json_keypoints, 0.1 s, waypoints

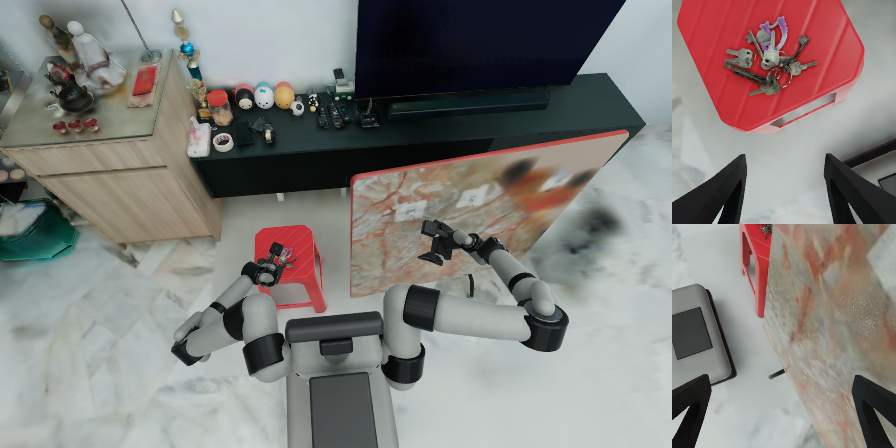R 336 -318 446, 30 58 -76, 93 -36 9, 89. L 398 217 208, 45 -8 -89, -42 -90 -13, 49. Camera -158 6 1463, 51 -4 -86, -8 -100 -1
{"right": {"points": [300.4, -387.7, 536.7, 285.2, -298.4, 441.0, 386.9, -337.2, 450.9]}, "left": {"points": [343.6, 226.7, 314.8, 383.5, 186.7, 203.6, 412.2, 248.3, 212.8]}}

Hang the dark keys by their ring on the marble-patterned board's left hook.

{"right": {"points": [296.9, -426.9, 542.0, 291.9, -324.5, 459.1, 390.3, -371.4, 467.3]}, "left": {"points": [339.6, 221.9, 268.0, 393.4, 188.0, 161.9, 405.6, 246.7, 166.3]}}
